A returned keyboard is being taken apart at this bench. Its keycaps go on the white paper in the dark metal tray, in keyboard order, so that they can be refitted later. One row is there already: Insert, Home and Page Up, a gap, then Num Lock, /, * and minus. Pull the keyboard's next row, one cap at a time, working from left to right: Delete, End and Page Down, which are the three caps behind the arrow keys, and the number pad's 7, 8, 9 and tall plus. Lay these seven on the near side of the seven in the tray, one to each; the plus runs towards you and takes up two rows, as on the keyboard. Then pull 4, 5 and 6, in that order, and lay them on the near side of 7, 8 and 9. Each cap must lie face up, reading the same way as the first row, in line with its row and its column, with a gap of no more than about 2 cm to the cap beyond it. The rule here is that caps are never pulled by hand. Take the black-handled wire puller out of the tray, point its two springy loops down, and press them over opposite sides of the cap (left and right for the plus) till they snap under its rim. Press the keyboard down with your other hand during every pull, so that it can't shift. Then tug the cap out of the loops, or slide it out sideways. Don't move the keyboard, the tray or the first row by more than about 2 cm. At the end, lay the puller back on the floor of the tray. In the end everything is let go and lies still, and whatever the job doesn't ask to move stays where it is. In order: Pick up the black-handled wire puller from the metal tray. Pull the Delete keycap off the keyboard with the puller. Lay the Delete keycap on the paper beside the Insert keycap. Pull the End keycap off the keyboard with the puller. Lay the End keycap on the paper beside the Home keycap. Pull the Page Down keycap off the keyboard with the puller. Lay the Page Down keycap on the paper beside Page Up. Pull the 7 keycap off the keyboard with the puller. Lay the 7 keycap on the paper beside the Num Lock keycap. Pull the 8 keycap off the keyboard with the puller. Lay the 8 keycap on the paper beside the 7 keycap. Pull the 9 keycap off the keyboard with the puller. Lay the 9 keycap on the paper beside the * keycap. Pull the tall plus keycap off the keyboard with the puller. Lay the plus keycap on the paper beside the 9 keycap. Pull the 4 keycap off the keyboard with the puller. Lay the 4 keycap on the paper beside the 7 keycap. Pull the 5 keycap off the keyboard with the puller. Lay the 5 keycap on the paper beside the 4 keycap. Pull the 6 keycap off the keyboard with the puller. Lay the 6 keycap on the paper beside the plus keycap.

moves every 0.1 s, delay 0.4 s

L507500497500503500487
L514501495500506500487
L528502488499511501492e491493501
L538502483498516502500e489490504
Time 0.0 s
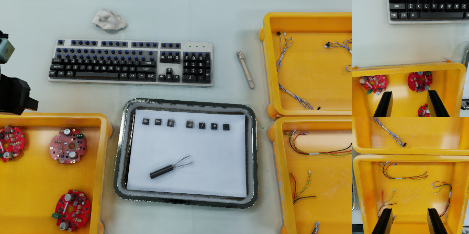C573 R600607269500599513600500502045e605566201 L419615290503599511600497494045e402573224

L548503478498522502500
L557502477498524502500
L564502474498526502500e507499527
L567502474499528502500e509494540
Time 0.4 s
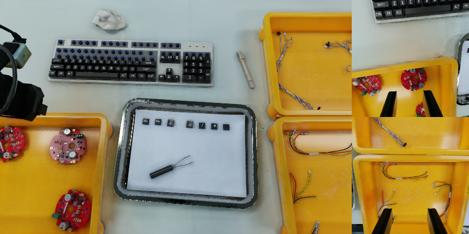C573 R600607269500599513600500502045e605566201 L430616286504599509598498479033e402572225

L566503474498529502500
L567504474498528502500
L564512476499526502500e540501544
L559519478499526502500e545504533
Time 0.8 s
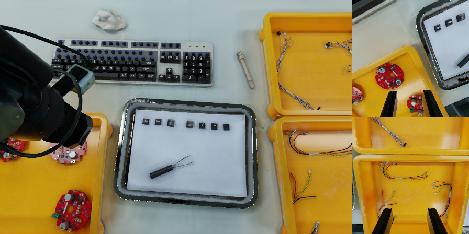C573 R600607269500599513600500502045e605566201 L452617276504600505586500449033e404572233

L549526481499521502500
L543530483500517501500
L527529488499511501500e524499513
L516525493499507501500e514494514
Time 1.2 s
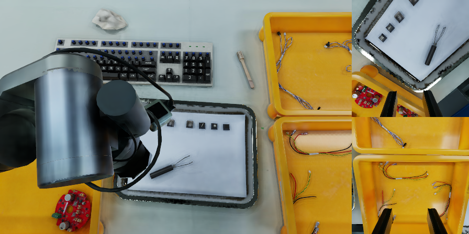C573 R600607269500599513600500502045e605566201 L482622264502600501556500417033e418572250

L505515501501503502500
L502508500
L501503501
Le499496505
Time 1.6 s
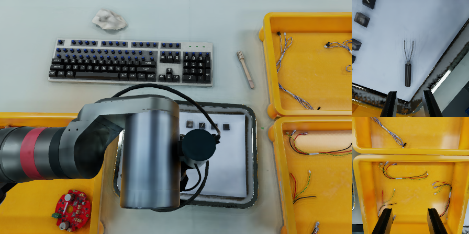C573 R600607269500599513600500502045e605566201 L495634259500600499541499409033e429574255

Le499496505
hold
hold
hold
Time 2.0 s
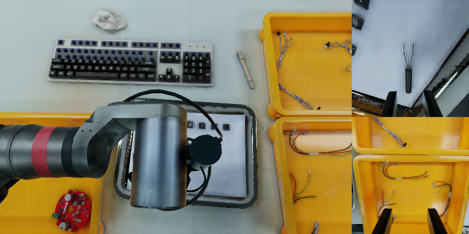C573 R600607269500599513600500502045e605566201 L495636259500600500540500408033e431573257

L501503501
L501505502
L502511502500501499500
L503516502e502497505
L501519500e503498504
